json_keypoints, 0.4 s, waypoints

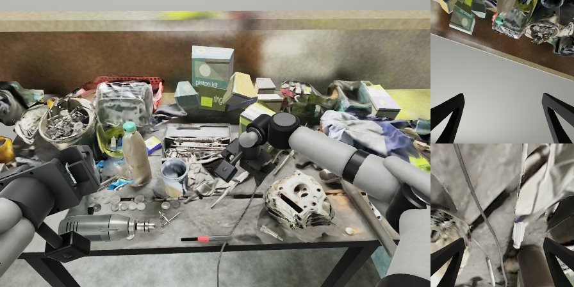R 499 -74 78, 0 -1 -100, 71 70 0, 89. L 279 256 389, 93 3 -37, -15 94 -31, 89. Camera -28 38 743, 70 -3 -72, -3 -100 1
{"right": {"points": [498.8, -73.1, 197.5, 460.7, -112.8, 77.7, 538.2, -35.8, 77.3]}, "left": {"points": [167.4, 252.2, 432.8, 270.7, 307.0, 371.9, 287.3, 204.5, 405.6]}}

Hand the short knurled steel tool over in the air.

{"right": {"points": [514.5, -71.7, 197.1, 478.3, -108.6, 77.2, 551.8, -36.2, 77.1]}}
